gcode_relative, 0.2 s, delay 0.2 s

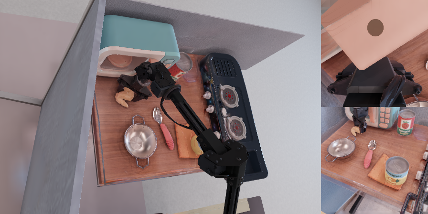R 432 153 21, 2 0 -100, -53 -85 -1, 46. Camera 136 502 742, 29 -51 -81, -14 -86 49

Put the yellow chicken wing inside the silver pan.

G91 G1 X-12.5 Y-2.1 Z22.3 A0.3 B0.8 C0.8 S0.0
